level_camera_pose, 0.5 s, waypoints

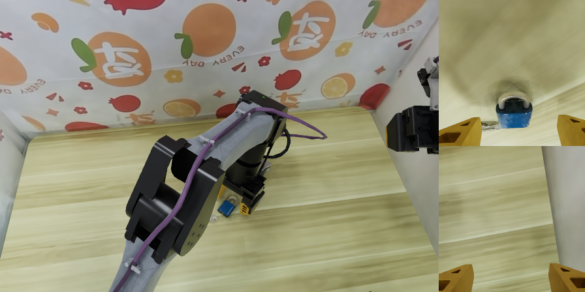R 326 447 302, 2 91 41, 100 0 -4, 54. L 28 668 285, -20 94 -29, 81 -1 -59, 54. Camera 695, 0 84 54, 100 0 0
R581612326502591541600500496054 L507667321480594471581499441054

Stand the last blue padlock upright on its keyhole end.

R581612326502591541600500496055 L506671321478592468581499441055
